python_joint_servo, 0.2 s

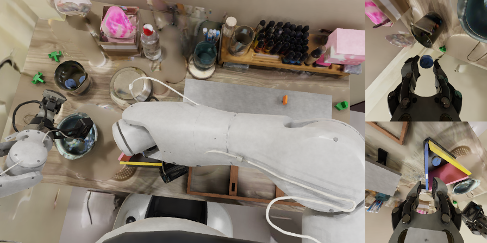R joints 27 -105 -32 -87 -123 -43 -43, 280 118 168, 0 1 -100, -62 78 0, 27. L joints 105 13 -60 -130 106 -1 -51, 346 438 169, 74 25 -62, -66 43 -62, 33. Camera 223 24 913, 17 3 -99, 18 -98 0
right.servo_j([0.469, -1.825, -0.552, -1.524, -2.141, -0.755, -0.758])
right.gripper.move(0.027)
left.servo_j([1.830, 0.235, -1.041, -2.277, 1.846, -0.009, -0.888])
left.gripper.move(0.033)

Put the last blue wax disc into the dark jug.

right.gripper.move(0.028)
left.servo_j([1.725, 0.121, -1.117, -2.238, 1.567, -0.034, -0.857])
left.gripper.move(0.000)
